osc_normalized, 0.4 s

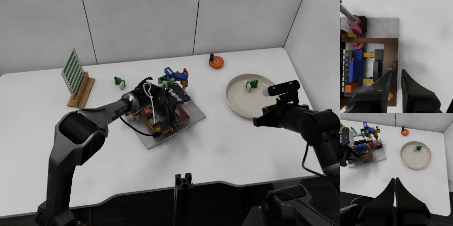R 199 -271 300, 68 16 -71, 21 -98 -2, 0. L 324 -31 93, 16 -30 -94, -88 -47 0, 16. Camera -291 43 1039, 57 -6 -82, -10 -99 0

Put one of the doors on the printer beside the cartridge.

[0.000, 0.000, 0.000, 0.000, 0.000, 0.000, 1.00, 0.258, 0.118, 0.271, -0.027, -0.163, 0.201, 0.70]
